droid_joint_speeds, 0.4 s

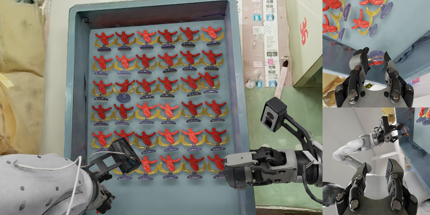R joints -7 -31 -26 -98 88 -21 51, 330 -59 247, 0 100 0, -34 0 -94, 46. L joints -43 -79 80 -120 -32 0 -8, 285 205 107, 0 -8 -100, -81 -59 5, 32. Camera 290 -6 897, 23 10 -97, 1 -99 -11

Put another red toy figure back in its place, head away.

[0.00, 0.00, 0.00, 0.00, 0.00, 0.00, 0.00, 0.62, -0.06, -0.43, 0.01, 0.02, 1.09, -0.18, 0.03, 0.78]
